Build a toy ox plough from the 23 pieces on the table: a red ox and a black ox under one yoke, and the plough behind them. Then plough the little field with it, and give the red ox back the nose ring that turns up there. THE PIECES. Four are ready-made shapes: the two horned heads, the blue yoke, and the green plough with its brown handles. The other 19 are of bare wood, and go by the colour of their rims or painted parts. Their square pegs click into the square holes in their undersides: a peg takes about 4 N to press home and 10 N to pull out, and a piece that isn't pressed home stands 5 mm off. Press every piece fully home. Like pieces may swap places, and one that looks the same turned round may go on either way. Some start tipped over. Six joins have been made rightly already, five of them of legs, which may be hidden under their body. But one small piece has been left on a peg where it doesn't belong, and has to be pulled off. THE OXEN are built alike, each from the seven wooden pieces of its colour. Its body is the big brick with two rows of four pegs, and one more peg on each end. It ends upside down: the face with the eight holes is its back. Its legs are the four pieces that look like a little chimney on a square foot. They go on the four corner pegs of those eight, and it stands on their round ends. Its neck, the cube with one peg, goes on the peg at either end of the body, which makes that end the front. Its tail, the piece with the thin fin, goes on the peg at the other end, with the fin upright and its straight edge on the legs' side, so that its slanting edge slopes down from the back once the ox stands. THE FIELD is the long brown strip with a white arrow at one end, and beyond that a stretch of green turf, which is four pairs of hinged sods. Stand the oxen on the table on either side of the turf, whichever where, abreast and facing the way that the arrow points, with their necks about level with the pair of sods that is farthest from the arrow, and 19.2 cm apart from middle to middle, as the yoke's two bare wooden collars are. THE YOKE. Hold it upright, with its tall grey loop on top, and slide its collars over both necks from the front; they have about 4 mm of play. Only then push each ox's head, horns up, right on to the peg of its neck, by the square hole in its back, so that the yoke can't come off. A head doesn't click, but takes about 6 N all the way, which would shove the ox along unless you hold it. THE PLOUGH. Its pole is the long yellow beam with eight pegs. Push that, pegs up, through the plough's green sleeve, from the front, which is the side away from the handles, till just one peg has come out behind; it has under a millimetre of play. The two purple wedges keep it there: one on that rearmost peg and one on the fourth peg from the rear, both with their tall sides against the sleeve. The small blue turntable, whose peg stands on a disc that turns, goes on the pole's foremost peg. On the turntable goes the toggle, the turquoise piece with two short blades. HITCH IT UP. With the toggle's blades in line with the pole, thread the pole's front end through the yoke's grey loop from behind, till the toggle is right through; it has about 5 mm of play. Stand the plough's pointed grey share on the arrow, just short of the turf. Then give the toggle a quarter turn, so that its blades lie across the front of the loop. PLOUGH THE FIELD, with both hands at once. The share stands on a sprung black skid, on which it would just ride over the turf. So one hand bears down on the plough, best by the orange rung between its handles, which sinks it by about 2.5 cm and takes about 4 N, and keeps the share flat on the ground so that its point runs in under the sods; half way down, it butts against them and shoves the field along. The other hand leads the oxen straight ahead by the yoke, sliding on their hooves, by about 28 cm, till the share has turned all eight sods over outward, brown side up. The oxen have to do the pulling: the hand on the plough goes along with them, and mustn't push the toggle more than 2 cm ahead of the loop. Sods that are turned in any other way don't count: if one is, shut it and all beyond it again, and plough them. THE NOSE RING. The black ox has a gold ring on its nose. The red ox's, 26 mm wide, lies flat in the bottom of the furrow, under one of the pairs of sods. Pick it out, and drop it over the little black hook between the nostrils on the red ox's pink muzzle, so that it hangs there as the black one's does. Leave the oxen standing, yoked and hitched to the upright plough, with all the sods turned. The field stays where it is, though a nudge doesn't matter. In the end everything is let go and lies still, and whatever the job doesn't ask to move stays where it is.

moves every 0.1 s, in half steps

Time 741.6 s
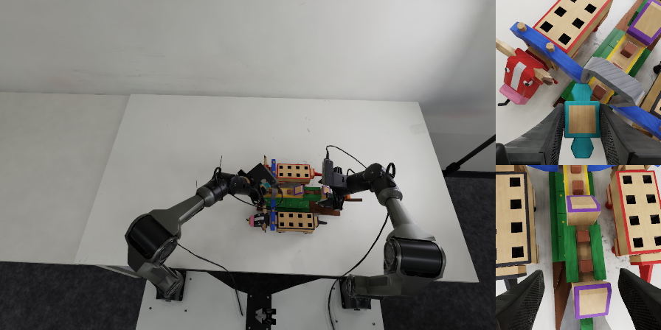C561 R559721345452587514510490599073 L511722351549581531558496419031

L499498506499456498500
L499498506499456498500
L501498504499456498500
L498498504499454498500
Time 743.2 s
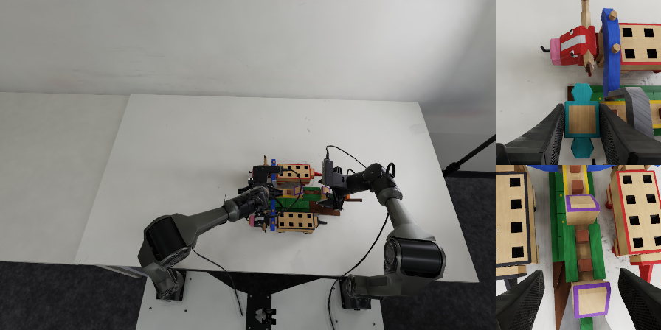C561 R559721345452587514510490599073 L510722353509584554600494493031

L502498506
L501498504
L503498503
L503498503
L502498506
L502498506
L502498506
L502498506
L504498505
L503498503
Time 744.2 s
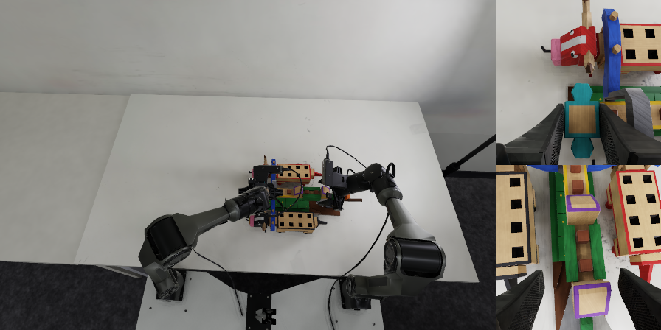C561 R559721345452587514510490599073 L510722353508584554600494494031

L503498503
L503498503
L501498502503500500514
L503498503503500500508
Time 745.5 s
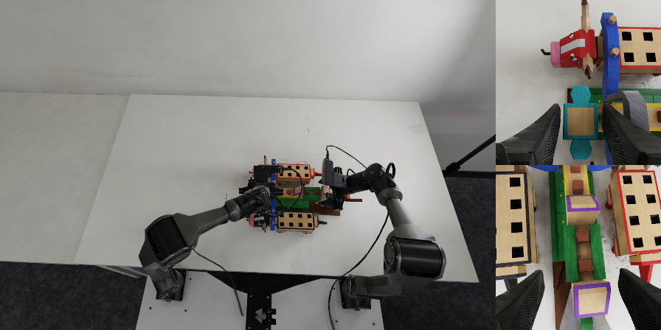C561 R559721345452587514510490599073 L510722354508583555600494494039

R521474503509500490460 L497478484
R541448505519500479460 L494454471
R562436503524502470460 L501426463504502499493
R574440498522502464461 L509408461510500497493
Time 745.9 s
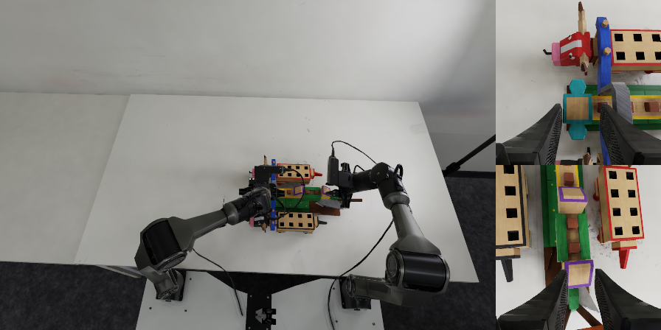C561 R566713346462590523509478597017 L511715350509582556600494493034

R573462497513504466475 L523424465513500500500
R564480496505504472493 L528446471513498503500
R551490496501504479500 L525464480512498505500
R541494497502502483500 L518476487511496507500
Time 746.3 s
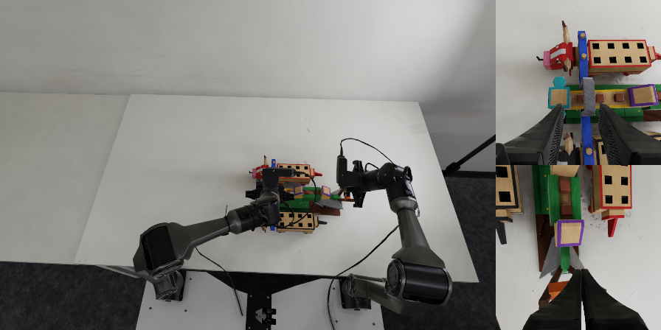C561 R576709346477593528506473596000 L517705345509578562600495492033

R526496497501502489500 L508488494505496506500
R519502497501502492500 L506502498502496506500
R516508500501502494500 L504510502502498506500
R514512501 L507514502504498507500
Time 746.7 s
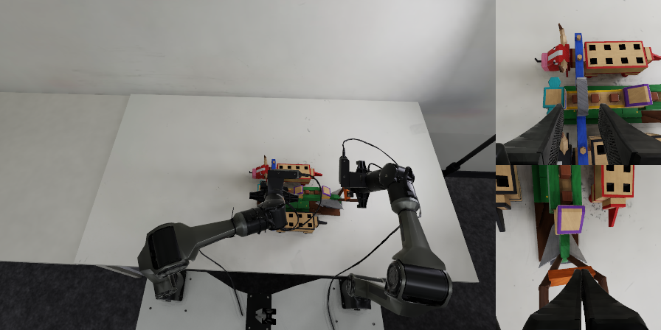C561 R579709345481594528506473596000 L519705344507576564600498492033

R513514500499502496500 L507514502504498507500
R513518500498502494500 L507512502502498506500
R514520501499502493500 L507512502502498506500
R513518503 L504510502502498506500
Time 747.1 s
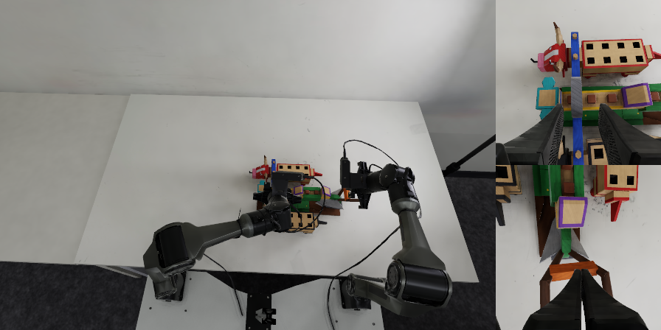C561 R581710345483595527505473596000 L521707345505575565600501492033

R508516504 L500506500
R505512503 L496502501
R504510502 L494500499
R504510502 L494498499
R504510502 L496498501
R504510502 L494500502
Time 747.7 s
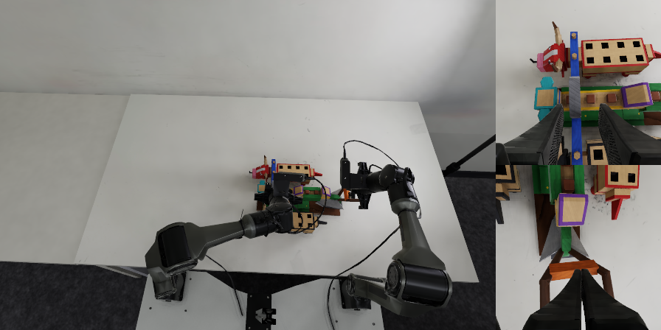C561 R581710345484595527505473596000 L522707345504575566600502492033

R504510502 L494500499
R503508503 L493500501
R503506503 L493500501
R501504502 L493500501
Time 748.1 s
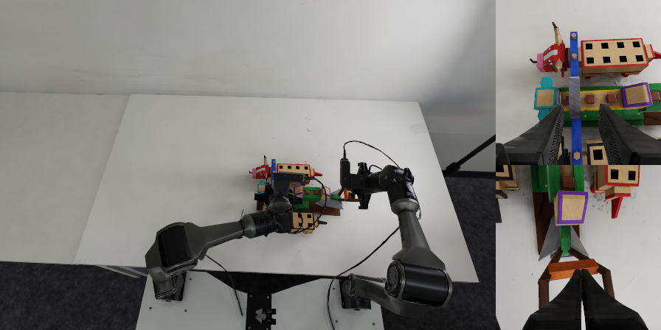C561 R581711345484595528505473596000 L522707345504575566600502492033

R500504500 L493500501
R500506500 L493500501
R500504500 L496500501
R501504502 L496500501
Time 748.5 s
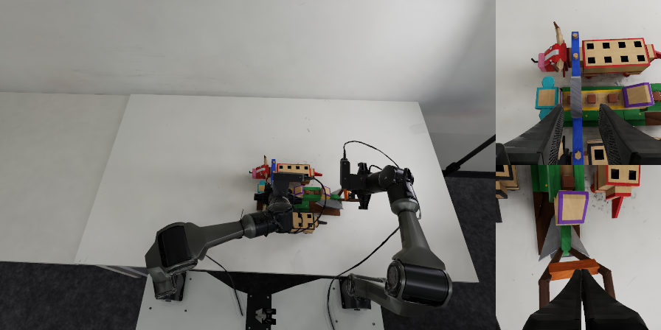C561 R581711345484595528505473596000 L521707345503575566600502493033

hold
hold
hold
hold
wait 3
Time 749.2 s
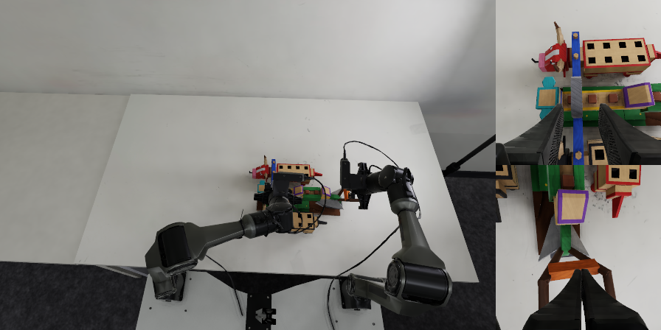C561 R582712345484595528506473596000 L521708345503575566600502493033

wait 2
L496512511499498498500
L494524521499496498500
L495530525
L499532527
L502528522500498497500
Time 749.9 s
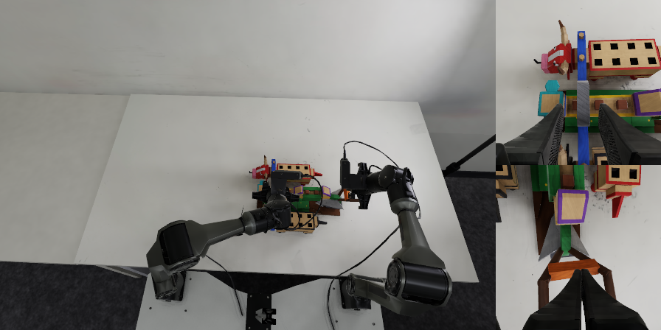C561 R582712345484595527506473596000 L519711348501575566600503495033

L506520513
L506516511
L505518512
L504520515
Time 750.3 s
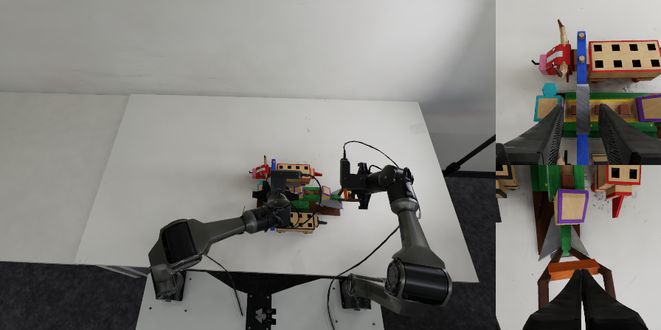C561 R582712345484595527506473596000 L520713350501575566600502495033

L504520515
L504520515
L503516510
L502512506
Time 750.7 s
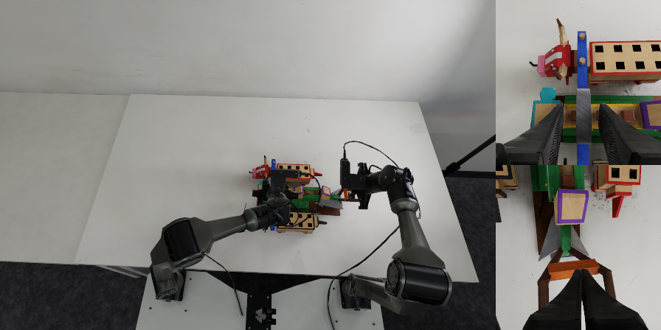C561 R582712345484595527506473596000 L520715351501575566600502495033

L503508503
L504506502
L504506502
L504506502
L504506502
L504506502
L503506503
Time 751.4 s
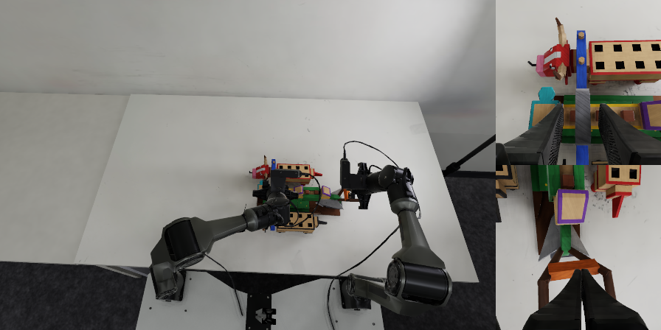C561 R582712345484595527506473596000 L520716352502575566600502495033

L501504502
hold
hold
hold
L500502500498500501468
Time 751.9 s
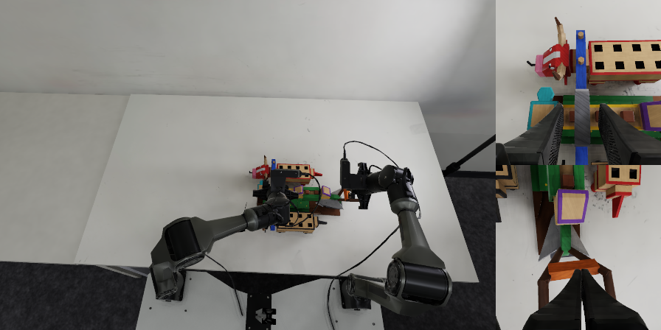C561 R582712345484595527506473596000 L520716352502575566600502495025

L500500500498500501468
L500500500500500500484
L500500500500500500487
L500500500500500500487
L500500500500500500487
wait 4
R500512500
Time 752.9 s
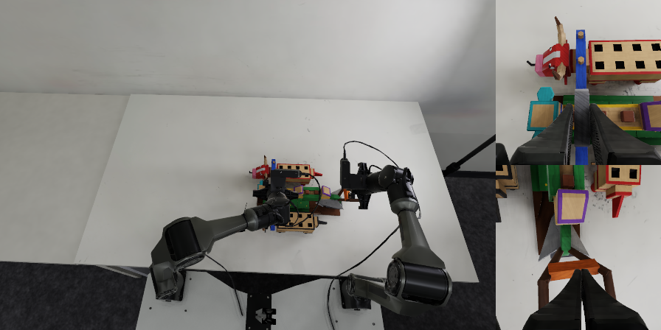C561 R582712345484595528506473596000 L520716352502575566600502495014

R502522499
R502530499
R503532500
R501530502 L491498502
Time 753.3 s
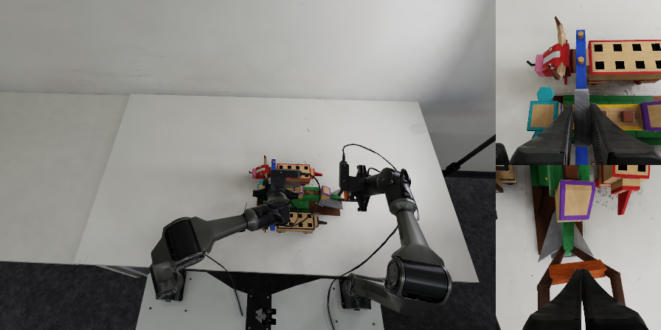C561 R582716345485595527506473596000 L520716352502575566600502495014

R500526500 L481498503
R499520498 L483498501
R497522497 L478498502
R496524498 L474498503
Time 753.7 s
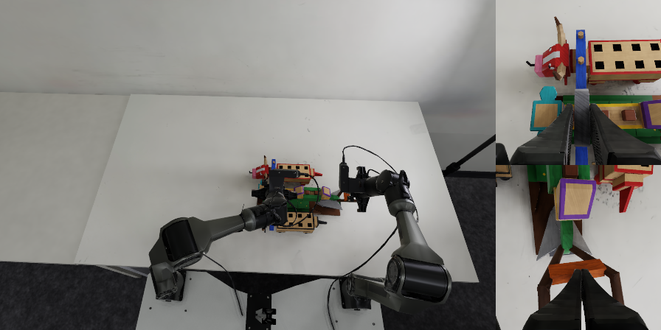C561 R583718346486595529506472596000 L519716352504575566600500494014

R496526498 L471496503
R497526497 L468496503
R497524497 L468494503
R497526497 L470492504
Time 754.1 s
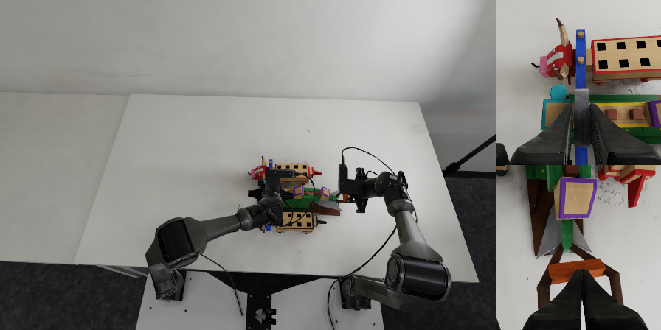C561 R583721346485595529506472596000 L516717352504576565600500494014

R496522495 L476492502
R496516495 L478492502
R496516493 L483490504
R497518490494500502500 L485490504
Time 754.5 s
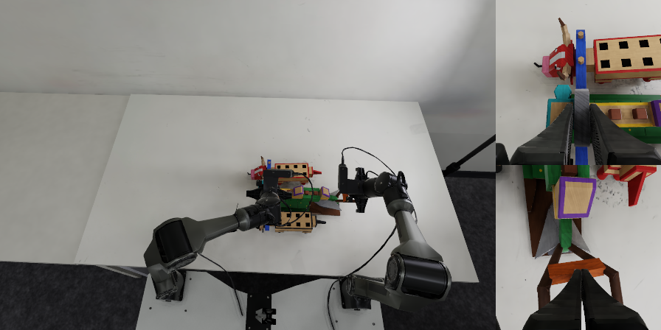C561 R583721346485594530506471595000 L515717352504576565600499495014

R497518490494500502500 L485490504
R495516491494500502500 L485490504
R495518491494500502500 L485490504
R497518490494500502500 L485490504
R497516490494500502500 L487490503
R497516490494500502500 L488492502
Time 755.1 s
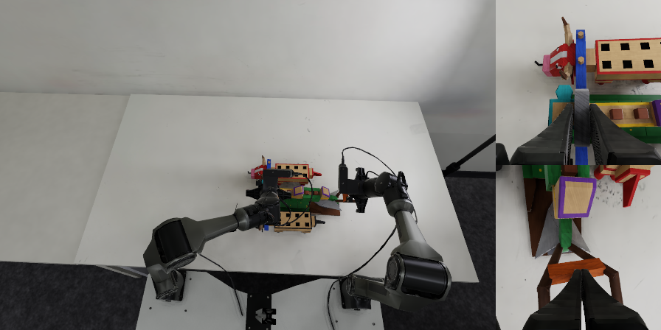C561 R583721347485594530506470595000 L515717352504576565600500494014

R495518491494500502500 L488494502
R495518491494500502500 L491494502
R495516491494500502500 L491494502
R495516491494500502500 L491494502
R495518491494500502500 L491494502
R495518491494500502500 L491494502
R495516491494500502500 L491494502
R495516491494500502500 L491496502
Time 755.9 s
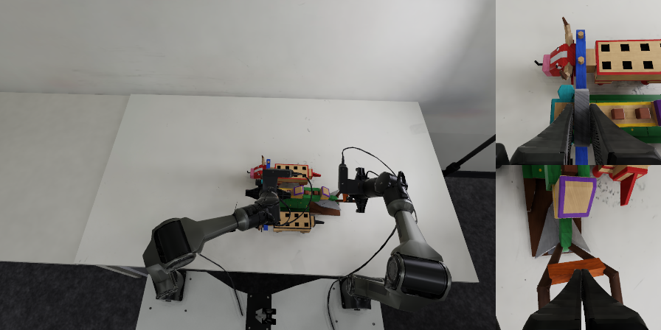C561 R583721347485594530506470595000 L515716352504576565600501494014

R495518491494500502500 L494496502
R495516491494500502500 L496496501
R495516491494500502500 L496498501
R495516491494500502500 L496498501
R495516491494500502500 L496496501
R495516491494500502500 L496498501
R495516491494500502500 L496498501
R495516491494500502500 L496496501
R497516490 L496498501
R495516491 L496498501
R495516491 L496498501
R497516490 L496498501
R497516490 L496498501
R497516490 L496498501
R498516491 L496498501
R498514491
R498514491
R498514491
R498514491494498499500
R492514491494498499500 L493500501
R485512492 L486500502
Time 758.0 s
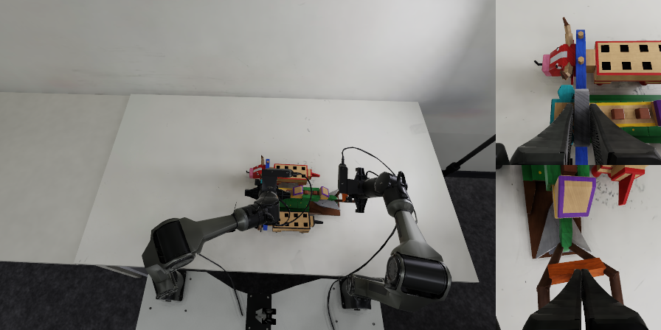C561 R583721347484594530506470595000 L514716352503575566600501494014

R475510492 L474500503
R468508493 L467502504
R464506494 L465502505
R464504494 L465502505
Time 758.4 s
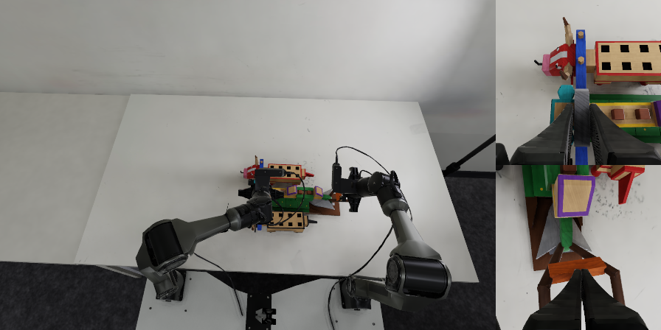C561 R577721347483594530507471595000 L508716352502576565600501496014

R464504494 L467502507
R465504495 L467500507
R465504495 L470500507
R465504495 L470500507
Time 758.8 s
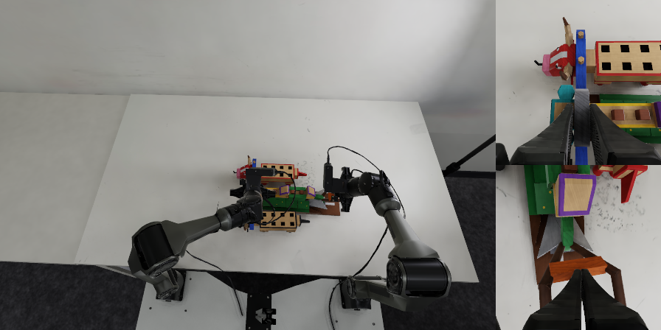C561 R571721347484594529507472596000 L501716352502576565600501497014

R466504497 L470500507
R466504497 L470500507
R465504498 L470500507
R465502498 L470500507
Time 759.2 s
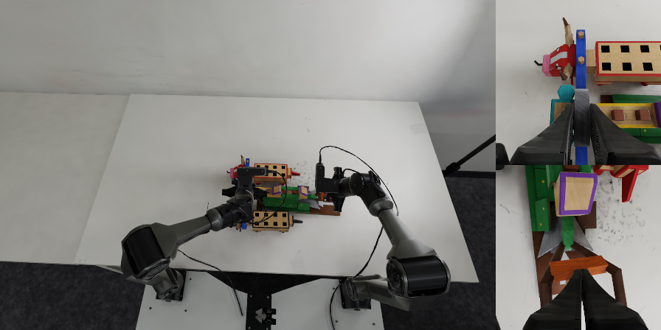C561 R564721347484594529507472596000 L495716353502576565600500497014

R465502498497500500500 L471500509
R466502500 L471500509
R464502501 L471500509
R464502501 L472500507
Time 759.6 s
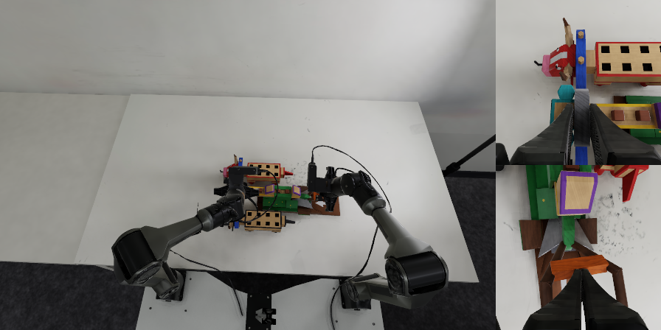C561 R558721348483594528507472596000 L488716354502576565600501497014

R464502501 L472500507
R464502501 L472500507
R463502499 L472500507
R463502499 L474500506
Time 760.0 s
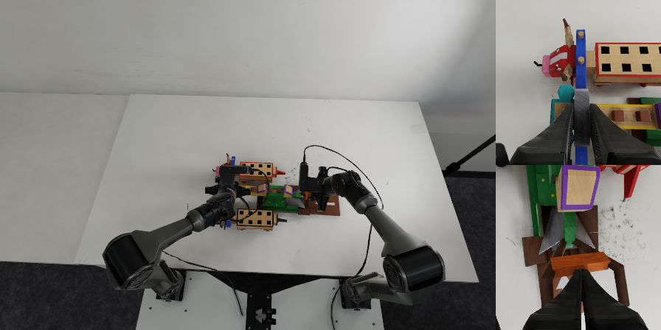C561 R552722348483595528507473596000 L481716355501575566600502497014

R463500502 L475502505499506498490
R463498502 L477502504
R463498502 L480502504
R463498502 L480502504
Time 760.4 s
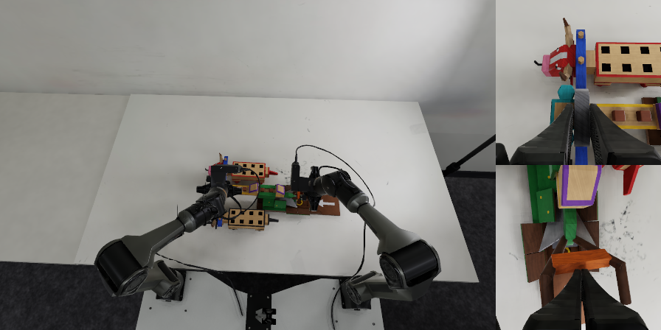C561 R546722348483595528507473596000 L474716355500576565600503497014

R463498502 L481500505502504496490
R463496502 L484500506502506496490
R463496502 L482500507502506496490
R462496501 L482500507502506496490
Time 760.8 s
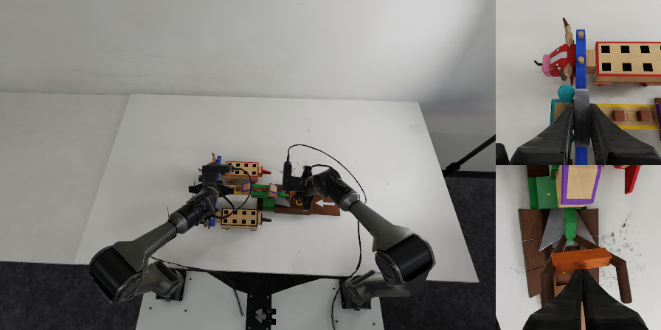C561 R539722349484595528507473596000 L467716355499576565600503498014

R462496501 L482500507502506496490
R462496501 L482500507502506496490
R462496501 L484500508502508496490
R462496501 L484498508502508496490
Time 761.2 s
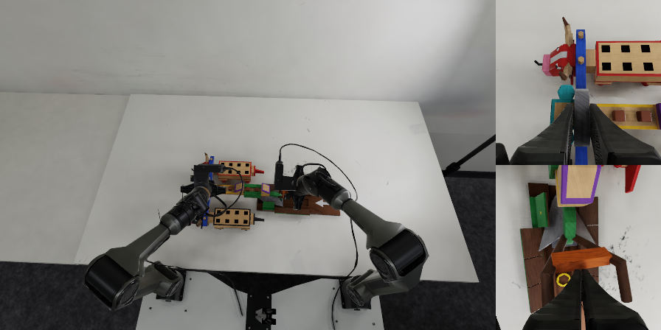C561 R533722349483595528507473596000 L461716356499576565600503498014

R463496499 L485498510502508496490
R463494499 L483498511503508495490
R463494499 L485496513503508495490
R463494499 L483496511503506495490
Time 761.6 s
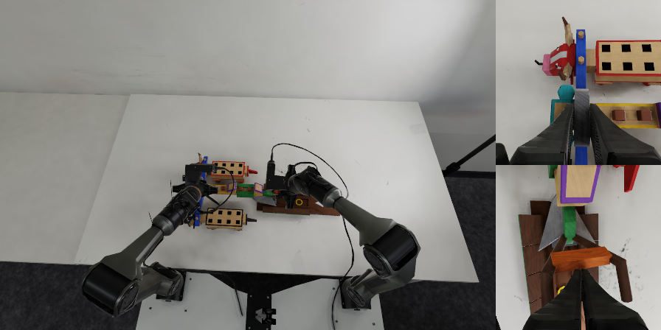C561 R527722350484595528507473596000 L454716356499577564600503498014

R463494499 L482496513505506496490
R462494501499498498500 L483498514505506496490
R462494501 L482496515505506496490
R463494499 L484496516505506496490
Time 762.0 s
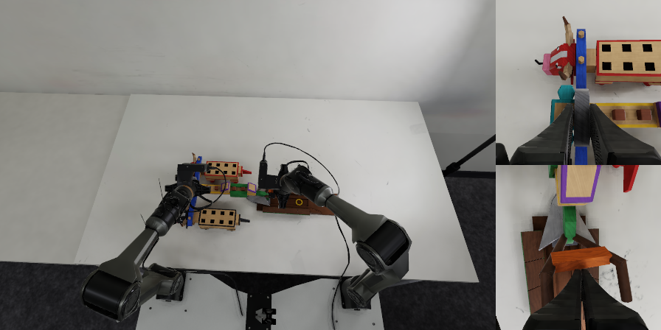C561 R521722350484595527506473596000 L448716356499577563600503497014

R473494499 L492496515505506496490
R476494499 L494496515506504495490
R479494499 L497496515506504495490
R477494498 L497496515506504495490
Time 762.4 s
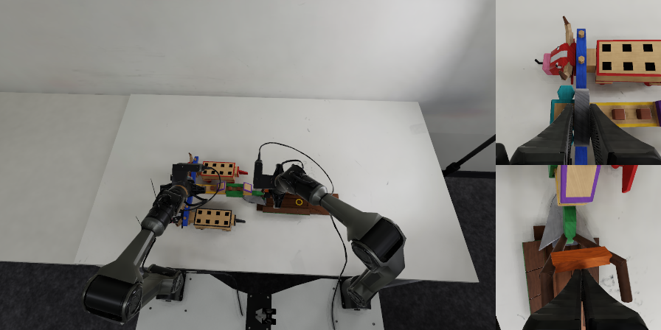C561 R517722351484595527506474596000 L445716356500578563600503497014

R477494498 L496496517507504496490
R476494499 L496496517507502496490
R476494499 L494496518507502496490
R480494498 L500496518507502496490
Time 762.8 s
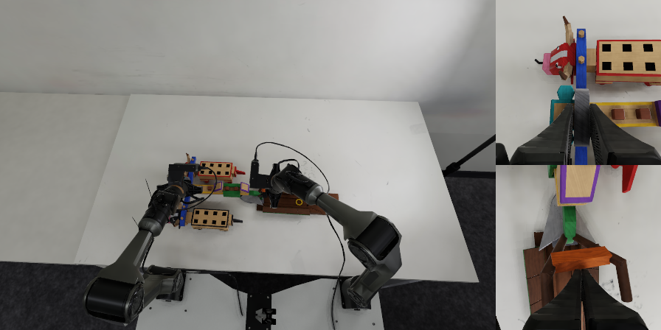C561 R515722351484595527506474596000 L442716356500578563600502497014

R486494499 L505496519506504498490
R490494498 L508494519507504496490
R490494498 L508494519507502496490
R493494498 L510496518506502498490
